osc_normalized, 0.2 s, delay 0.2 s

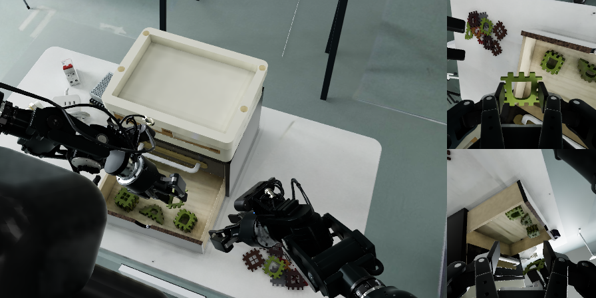R 312 -119 205, 9 64 -77, -87 42 24, 61. L 336 9 214, 15 -47 -87, -19 85 -49, 47. Camera 7 -235 1115, 47 17 -86, 35 -94 0

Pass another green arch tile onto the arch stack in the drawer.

[0.009, -0.238, -0.194, -0.299, -0.045, 0.138, -0.38, 0.029, 0.005, -0.218, 0.276, -0.044, -0.172, 0.16]
